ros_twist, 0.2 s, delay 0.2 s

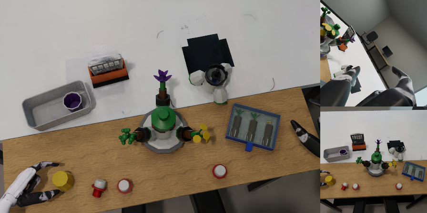R 392 -288 253, 70 72 4, 40 -44 81, 58, tips 1 85 170, 0 157 180, -12 94 122, -29 102 125, -46 105 121. L 366 313 57, -5 -86 -50, 100 -6 1, 58, tips -3 95 159, -3 174 161, 11 110 106, 31 106 108, 49 108 108. Camera 181 63 1005, 34 -5 -94, -15 -99 0

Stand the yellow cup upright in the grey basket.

right_twist: {linear: {x: 0.000, y: 0.000, z: 0.000}, angular: {x: 0.00, y: 0.00, z: 0.00}}
right_gripper: {position: 0.061}
right_thumb: {thumb_x: 0.000, thumb_y: 0.000, thumb_z: 0.000}
right_index: {index_x: 0.000, index_y: 0.000, index_z: 0.000}
right_middle: {middle_x: 0.000, middle_y: 0.000, middle_z: 0.000}
right_ring: {ring_x: 0.000, ring_y: 0.000, ring_z: 0.000}
right_little: {little_x: 0.000, little_y: 0.000, little_z: 0.000}
left_twist: {linear: {x: 0.001, y: 0.002, z: -0.002}, angular: {x: -0.01, y: 0.02, z: 0.04}}
left_gripper: {position: 0.021}
left_thumb: {thumb_x: 0.002, thumb_y: 0.024, thumb_z: -0.003}
left_index: {index_x: 0.002, index_y: -0.042, index_z: 0.006}
left_middle: {middle_x: 0.000, middle_y: 0.000, middle_z: 0.000}
left_ring: {ring_x: 0.000, ring_y: 0.000, ring_z: 0.000}
left_little: {little_x: 0.000, little_y: 0.000, little_z: 0.000}
